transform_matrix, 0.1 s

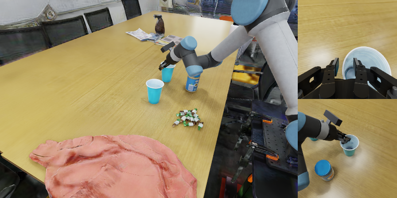R 778 -210 111, 62 -24 -75, -17 -97 17, 30. Camera 258 705 628, 45 -67 -59, -81 -58 4
matrix: 0.768 -0.174 0.616 0.778 -0.027 -0.970 -0.241 -0.210 0.640 0.169 -0.750 0.111; gripper: 0.030

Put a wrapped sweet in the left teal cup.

matrix: 0.768 -0.174 0.616 0.778 -0.027 -0.970 -0.241 -0.210 0.640 0.169 -0.750 0.125
